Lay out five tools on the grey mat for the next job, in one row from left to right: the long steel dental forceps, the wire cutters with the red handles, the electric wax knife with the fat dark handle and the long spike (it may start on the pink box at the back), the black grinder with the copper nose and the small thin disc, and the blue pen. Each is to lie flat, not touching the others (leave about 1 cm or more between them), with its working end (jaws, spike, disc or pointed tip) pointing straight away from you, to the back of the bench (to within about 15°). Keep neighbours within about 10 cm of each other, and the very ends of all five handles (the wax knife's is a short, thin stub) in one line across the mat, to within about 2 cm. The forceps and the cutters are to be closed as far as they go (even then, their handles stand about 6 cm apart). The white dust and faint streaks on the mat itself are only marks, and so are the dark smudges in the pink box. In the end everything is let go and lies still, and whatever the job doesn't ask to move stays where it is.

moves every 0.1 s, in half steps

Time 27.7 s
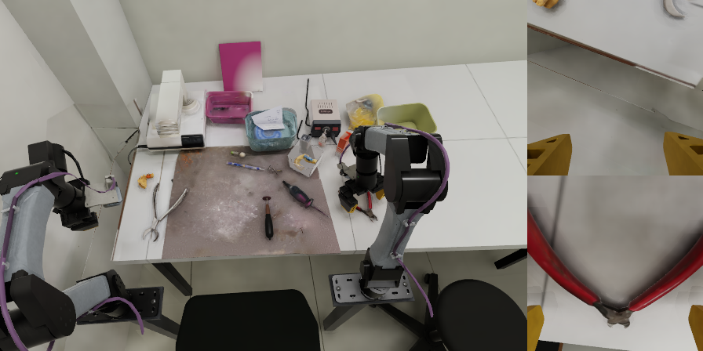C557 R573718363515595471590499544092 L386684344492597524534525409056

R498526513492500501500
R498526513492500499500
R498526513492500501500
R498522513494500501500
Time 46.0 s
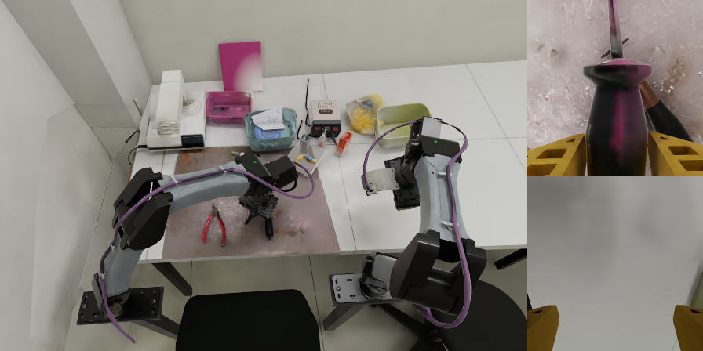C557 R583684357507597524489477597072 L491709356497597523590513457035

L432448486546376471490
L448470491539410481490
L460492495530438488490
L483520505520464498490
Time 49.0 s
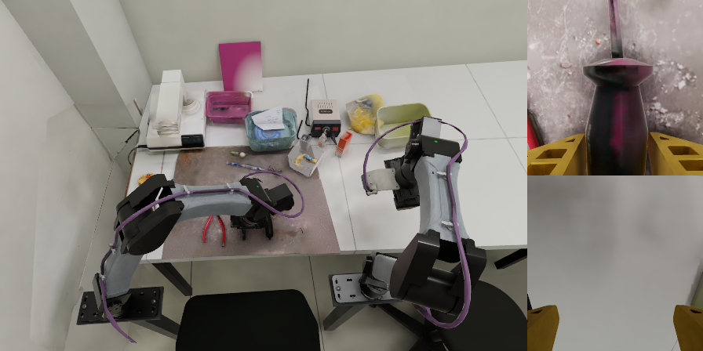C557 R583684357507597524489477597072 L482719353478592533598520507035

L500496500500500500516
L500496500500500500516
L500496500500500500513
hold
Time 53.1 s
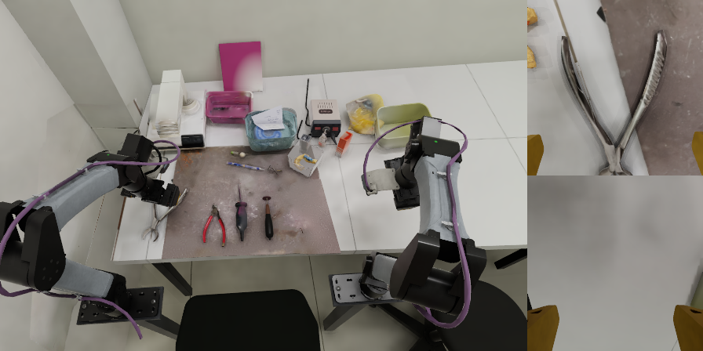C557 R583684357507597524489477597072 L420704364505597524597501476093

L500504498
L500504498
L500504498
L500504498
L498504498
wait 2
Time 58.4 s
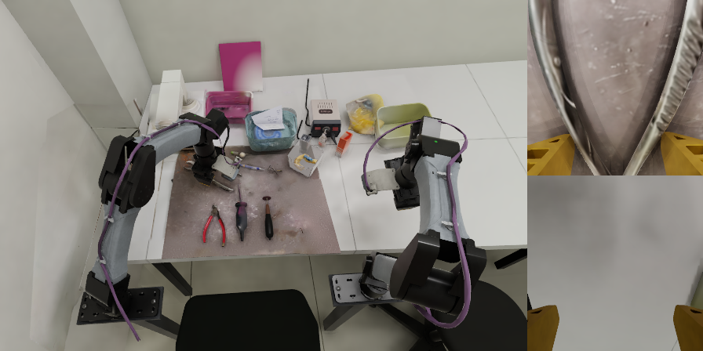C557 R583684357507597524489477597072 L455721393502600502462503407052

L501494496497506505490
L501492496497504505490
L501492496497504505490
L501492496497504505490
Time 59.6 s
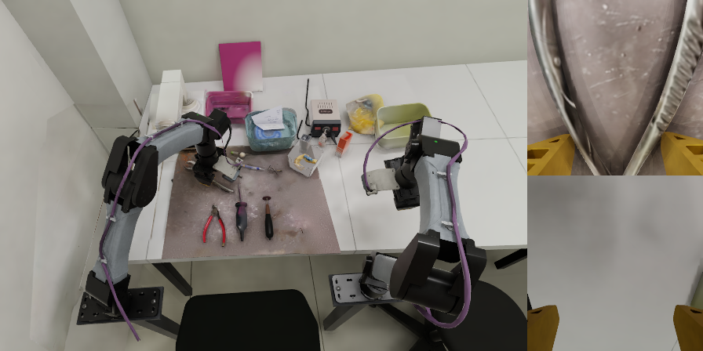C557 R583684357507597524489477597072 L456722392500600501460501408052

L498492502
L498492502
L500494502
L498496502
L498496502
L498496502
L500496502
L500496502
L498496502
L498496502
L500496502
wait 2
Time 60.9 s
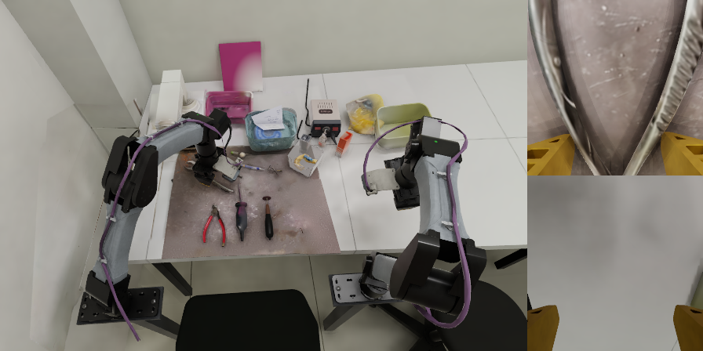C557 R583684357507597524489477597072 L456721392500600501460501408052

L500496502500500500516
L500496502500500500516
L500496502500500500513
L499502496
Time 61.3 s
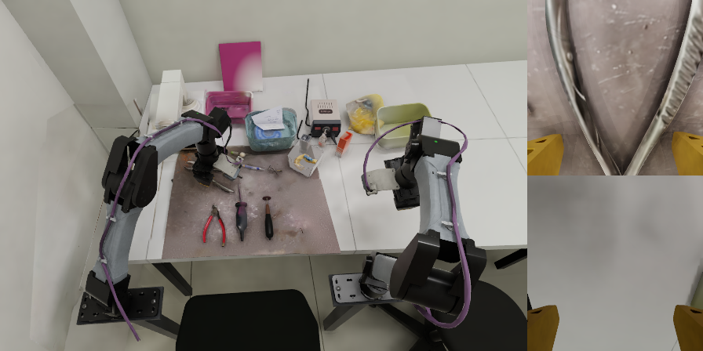C557 R583684357507597524489477597072 L456720393500600502460502408067

L497504492
L497504494
L497504494
L499504494
L499504496
L497504496
L497498496500500498500
L499492496
L499466496507500495500
L501440496511500492500
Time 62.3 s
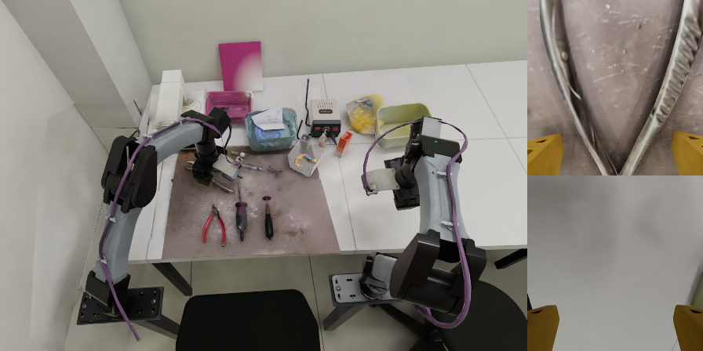C557 R583684357507597524489477597072 L456720393500600501460501408067

L502418500517500491500
L505408505520500488500
L502434498513494492500
L497462492507488495500
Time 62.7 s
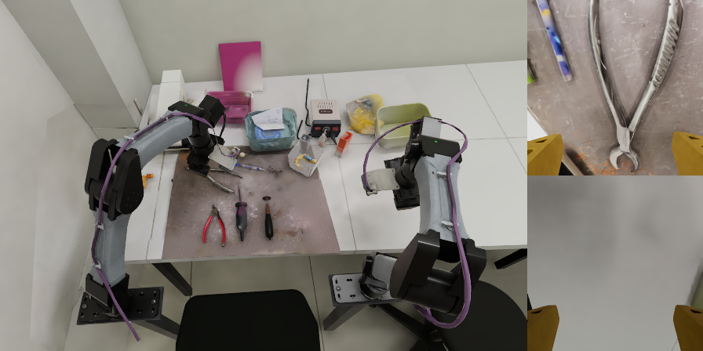C557 R583684357507597524489477597072 L456705393505599512461513409067

L494486477498458500500
L491494463492428501500
L496486446490394502500
L504478432490370502500
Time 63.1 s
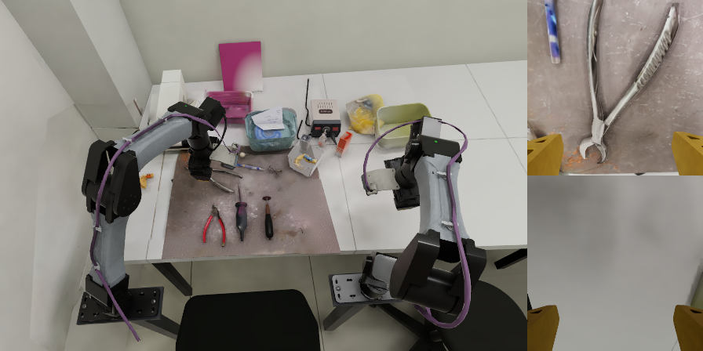C557 R583684357507597524489477597072 L455704388501600509492509401067

L510474431490354500506
L509476437489346498506
L506482452489340494500
L504484465490338492500
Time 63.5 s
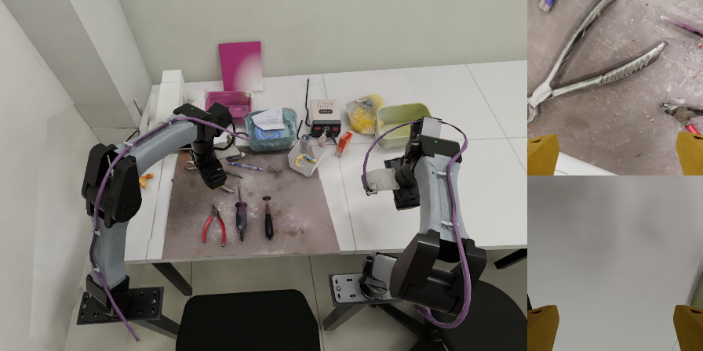C557 R583684357507597524489477597072 L457702380496600502559504419072

L509484482494336489500
L515484493497336484500
L516486507498336480500
L516488520502336477500
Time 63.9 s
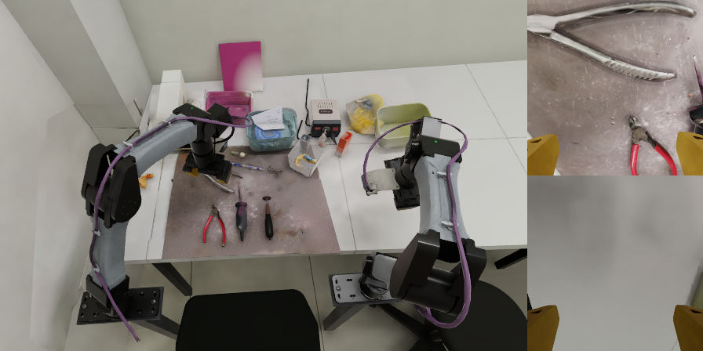C557 R583684357507597524489477597072 L457701378499600498598501482072

L511492537506334477500
L509498551510334476500
L507508564512338477500
L505514572515344479500
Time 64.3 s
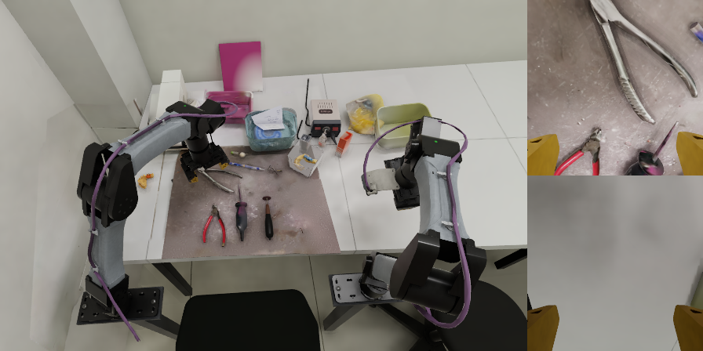C557 R583684357507597524489477597072 L456701382503600501588497548072

L505518572515370483500
L504524568514394487500
L508524555510430490500
L506526548509454494500
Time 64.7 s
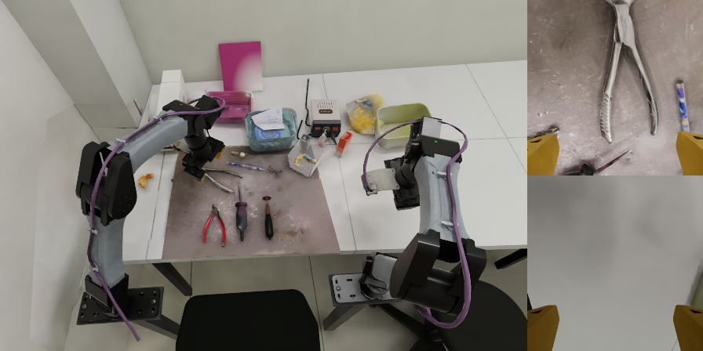C557 R583684357507597524489477597072 L456702387506600507549490587072

L505522542508474497500
L505518540510482498500
L505516538510488498500
L506516535510490498500
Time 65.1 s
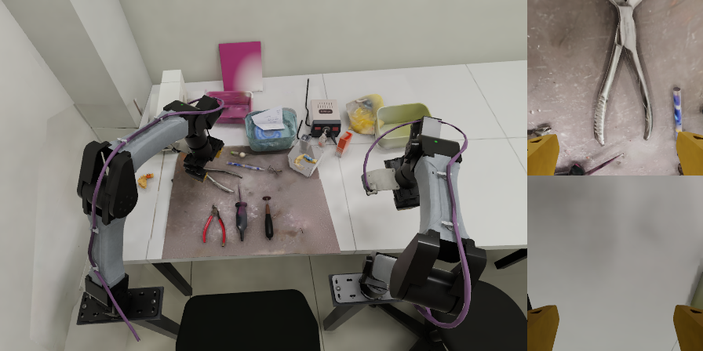C557 R583684357507597524489477597072 L456702388506599508543490590072

L506516533508492499500
L504516534508494499500
L503514530508494499500
L502508520506496499500
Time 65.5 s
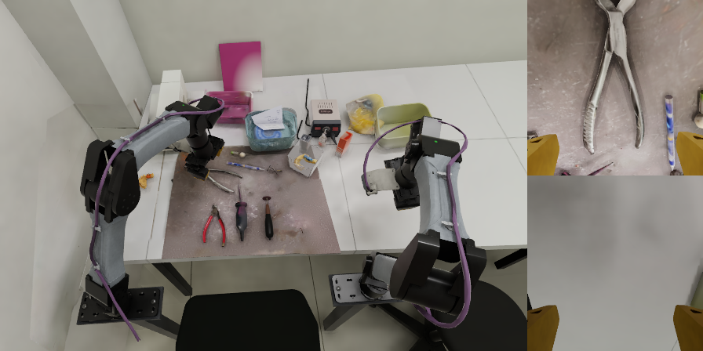C557 R583684357507597524489477597072 L456704391506599511540488591072

L502502512
L503500504
hold
hold
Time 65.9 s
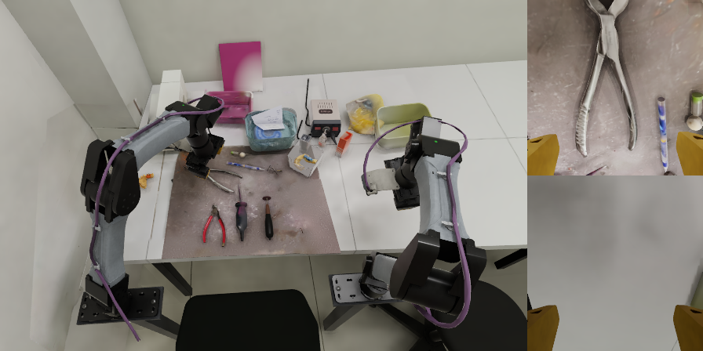C557 R583684357507597524489477597072 L456704393507599512539486591072

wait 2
L502508498498506502500
L502516498497510505500
L503544493491512508500
L503566491485512509500
L500578490483510509500
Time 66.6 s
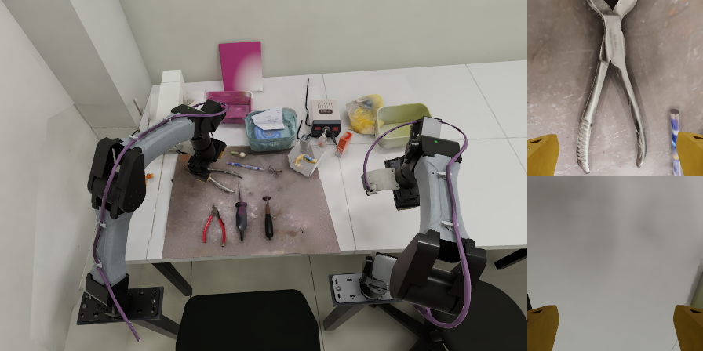C557 R583684357507597524489477597072 L456710393504600508541491591072

L501578494483508509500
L503556495489508506500
L504540497492506503500
L501522496494506503500
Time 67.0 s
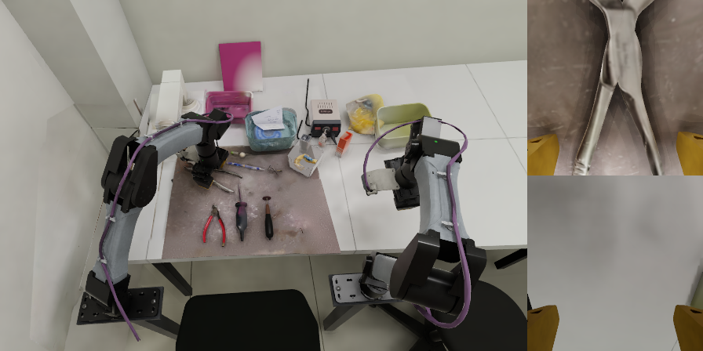C557 R583684357507597524489477597072 L456722393500600501542499591072

L501520496494506503500
L501520494494506503500
L498520490494506503500
L498520488494506503500
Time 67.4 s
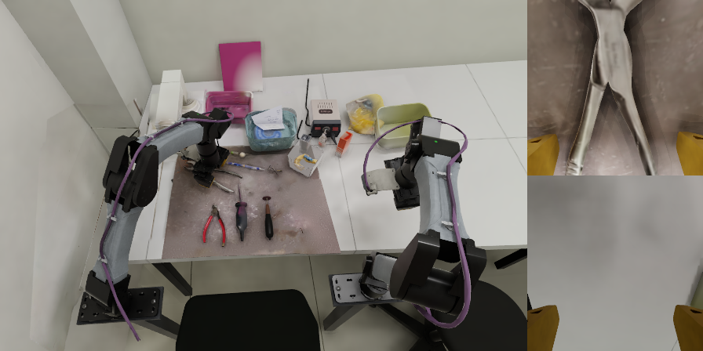C557 R583684357507597524489477597072 L457721393501600502542498591073

L498520488494506503500
L498518488494506503460
L498520488494506503460
L498518490494506503477
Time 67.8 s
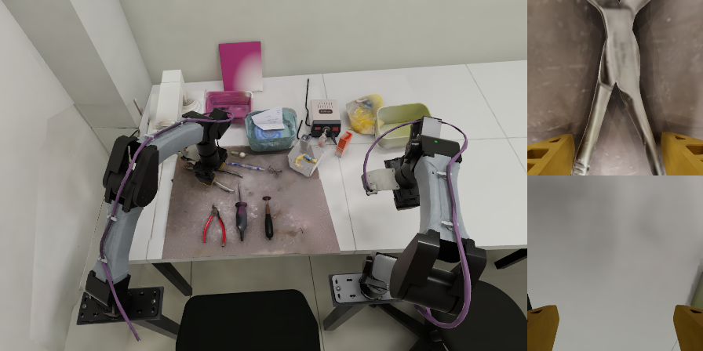C557 R583684357507597524489477597072 L456722393500600501542499591052

L499518492496506503479
L498518490496504503478
L498518490496504503478
L498510490
L498502490498504500490
L498470490504502497490
L499440492511502494490
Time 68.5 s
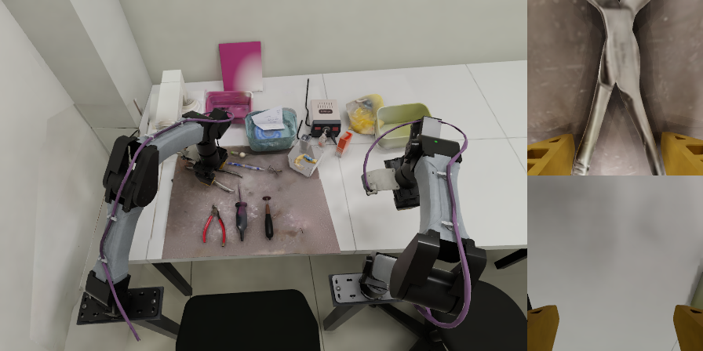C557 R583684357507597524489477597072 L456722393500600501543499590052

L499410492517502491490
L501380494522502488490
L504368487524500488490
L509362480524498488490
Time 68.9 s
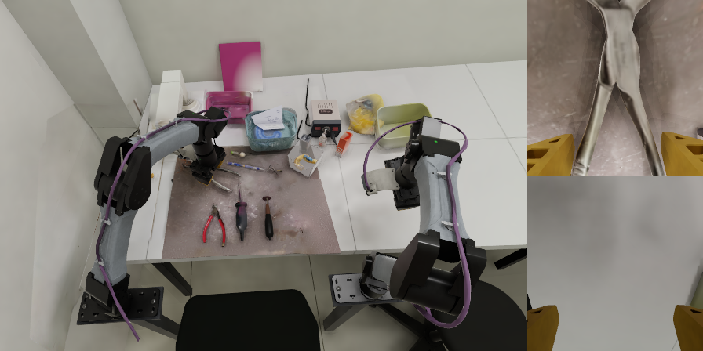C557 R583684357507597524489477597072 L456715391502600505544495589052

L511376459523508490490
L512392443519518493490
L494416432522548500490
L479428437529576503490
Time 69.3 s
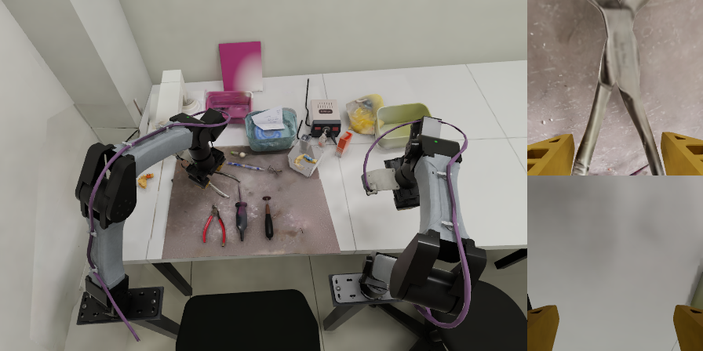C557 R583684357507597524489477597072 L456708381503600508557492582052

L449442422536606506490
L433450410540626507490
L427458401539626503490
L428464405536616500490
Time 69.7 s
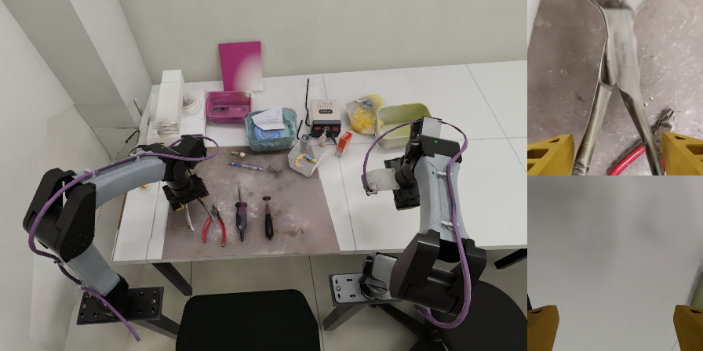C557 R583684357507597524489477597072 L442709360503599511593493537052

L449488440524584498490
L465512464512554498490
L491534494498532500490
L505546503488516502490
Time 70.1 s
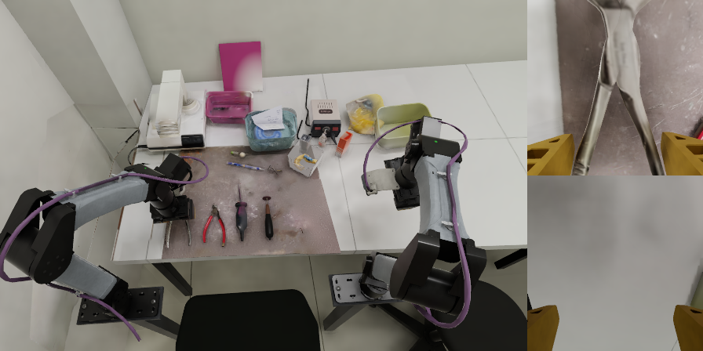C557 R583684357507597524489477597072 L434715351501600508600498509052

L510540510486508500490
L512524512491502497490
L518492523503500491490
L500500500500500500490
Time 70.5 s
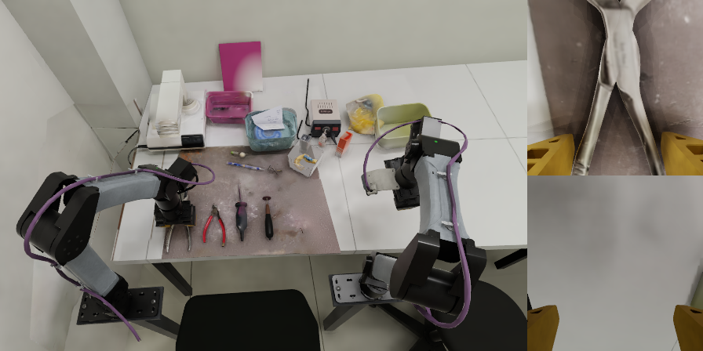C557 R583684357507597524489477597072 L434721350497600500600503506052

L500500500
L497500494
L497500496
L500498498500498498490
L504496501501498496490
L507494507503496493490
L512492512503496491490
L512492512503496491490
L510490512504496491490
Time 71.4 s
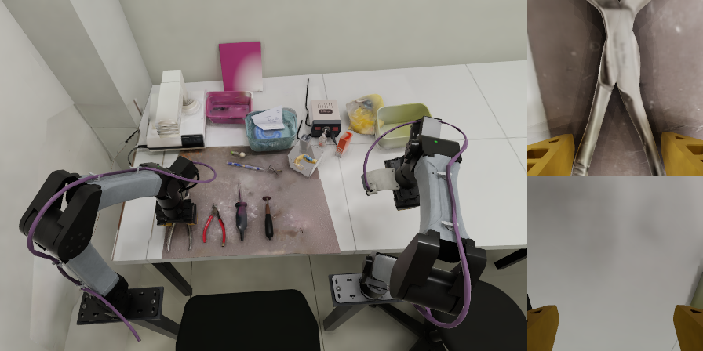C557 R583684357507597524489477597072 L434721351497600500600503506052

L510492510504496491490
L510490508504496491490
L510490508504496491490
L510492508504496491490
L508492509505496493516
L505492507503496493516
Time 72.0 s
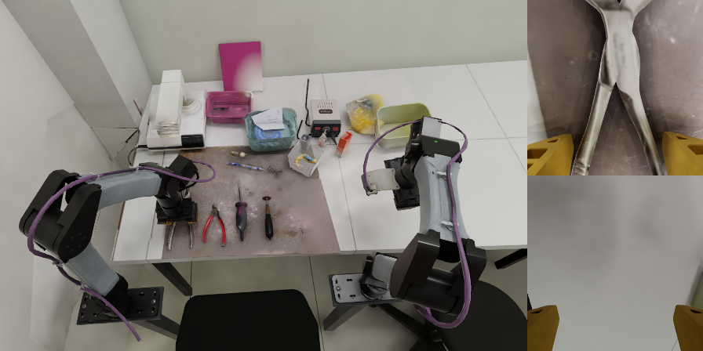C557 R583684357507597524489477597072 L435721352498600501600502506054

L504492501501498496513
L503492495
L503492493
L501492494
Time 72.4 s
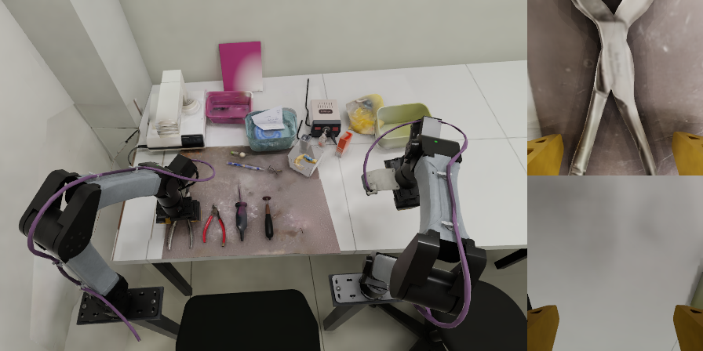C557 R583684357507597524489477597072 L435721353500600502600500507067

L501492496
L499492496
L499494494
L497496494
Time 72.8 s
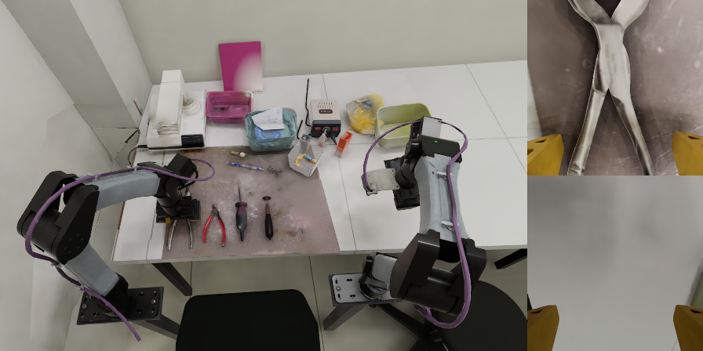C557 R583684357507597524489477597072 L436721353501600503600499507067

L497492494500498500500
L497488494502498500500
L497464494511500494500
L497444494521500490500
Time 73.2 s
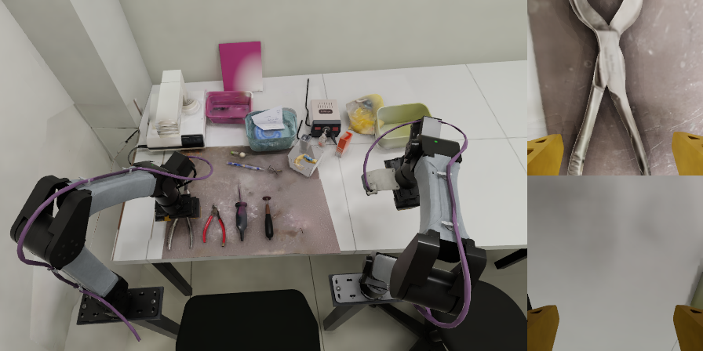C557 R583684357507597524489477597072 L436716354504600509600495508067

L496430491526502487500
L496430491526504485500
L509450496514522489500
L523470502505540493500
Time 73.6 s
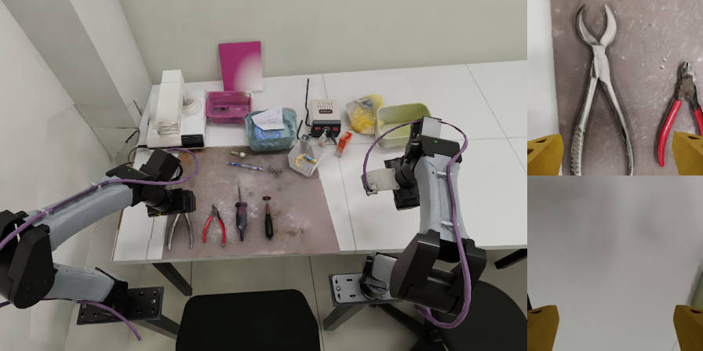C557 R583684357507597524489477597072 L437704354514596523599485503067

L561478532501578496488
L595466566506606491488
L629464605516630485482
L640468615521642480488
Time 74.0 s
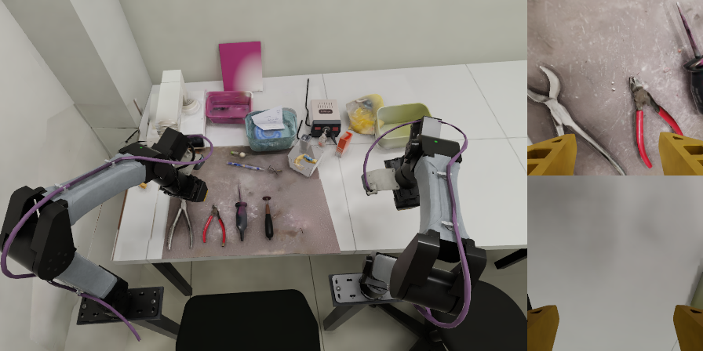C557 R583684357507597524489477597072 L450698365527595517589482458047

L642484615528648477482
L641494609535650471487
L633512596543648468494
L630520590549646465500
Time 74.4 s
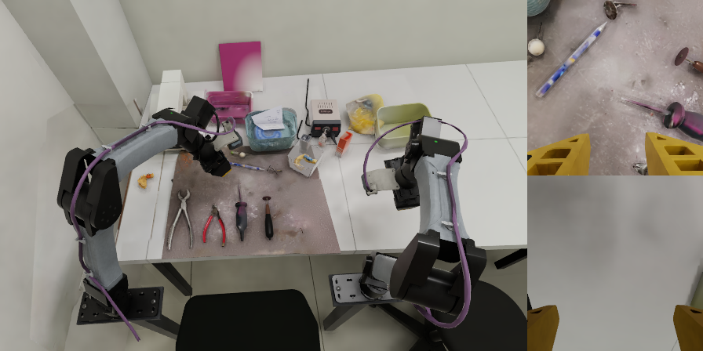C557 R583684357507597524489477597072 L472696386547588507539486409031

L614534579549630465500
L601542573549614465500
L571544546535584471500
L548540532523558480500
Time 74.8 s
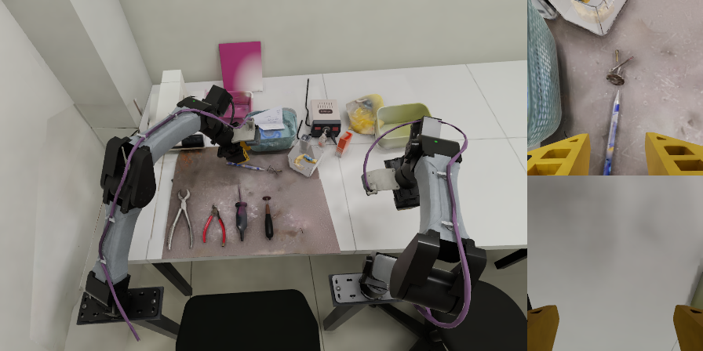C557 R583684357507597524489477597072 L486700398560580499489506401031

L527530513512534488500
L516522507506522491500
L508522501501514494500
L506522501499510494500
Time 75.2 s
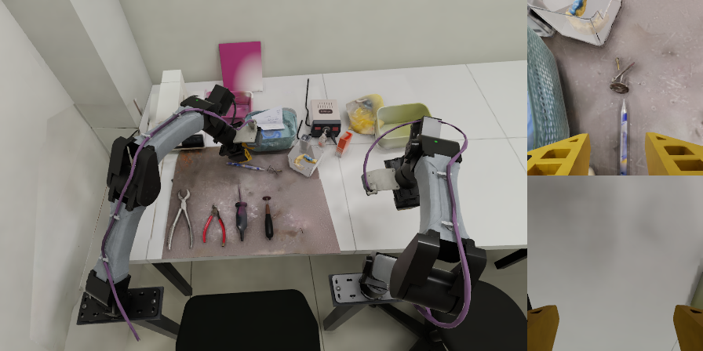C557 R583684357507597524489477597072 L488701399562578497481511403031

L506524501497508494500
L507524503497506496500
L505522503497504496500
L502516502
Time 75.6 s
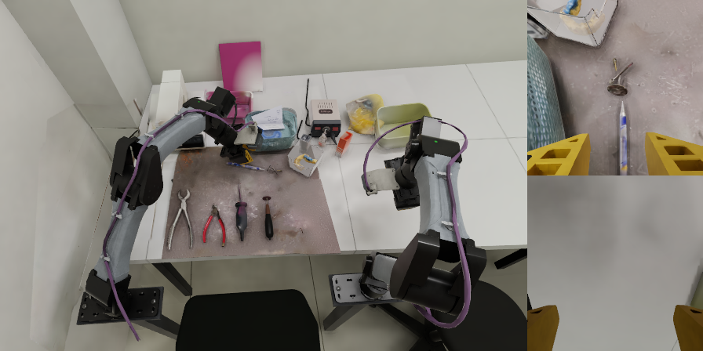C557 R583684357507597524489477597072 L489703399563577494478511403031

L500504502
hold
hold
hold
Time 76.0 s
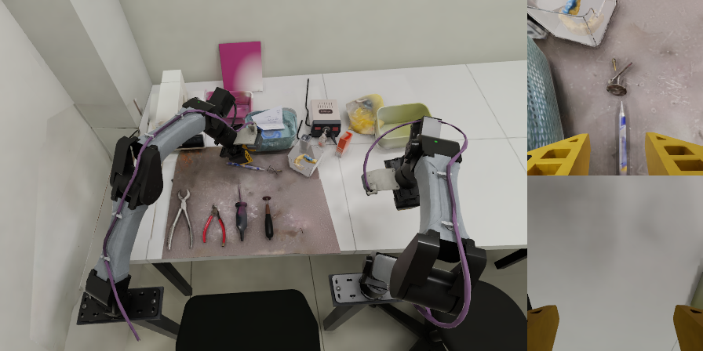C557 R583684357507597524489477597072 L489703399564577494478510403031

hold
L500510500
L500518500498500502500
L500546500493500505500
L498574498487500506500
L500588498485500509500
L500582500487500506500
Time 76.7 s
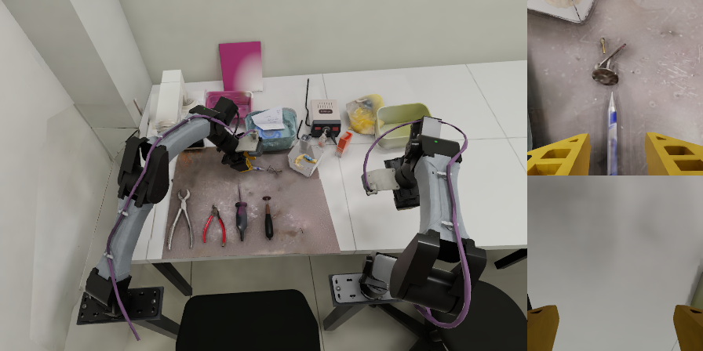C557 R583684357507597524489477597072 L488716398560579487477502403031

L501554504492500503500
L503534508
L503516508500500500500
L503518506
